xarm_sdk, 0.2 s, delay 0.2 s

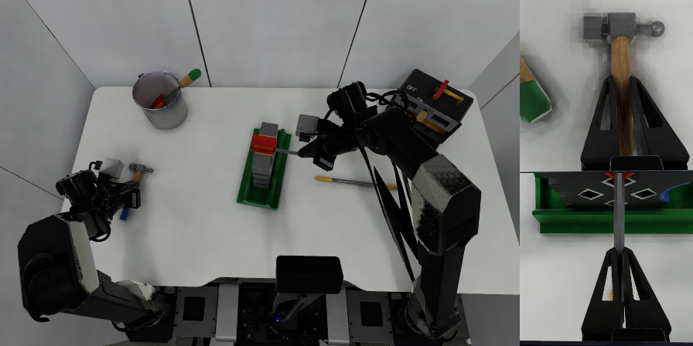R 353 -39 135, 11 63 -77, 98 -17 0, 8. L 308 408 18, 69 -12 -71, -16 -99 1, 15. Camera 8 42 824, 39 3 -92, 3 -100 -2
right.set_servo_cartesian([352.8, -38.7, 135.0, 179.9, -39.7, 80.1])
right.set_gripper_position(68)
left.set_servo_cartesian([307.7, 408.5, 18.2, 179.2, -44.4, -8.7])
left.set_gripper_position(131)

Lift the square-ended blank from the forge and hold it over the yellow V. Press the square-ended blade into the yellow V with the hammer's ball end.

right.set_servo_cartesian([352.7, -38.8, 143.4, 179.8, -39.5, 80.1])
right.set_gripper_position(0)
left.set_servo_cartesian([308.3, 409.2, 19.1, 179.8, -44.4, -8.8])
left.set_gripper_position(379)
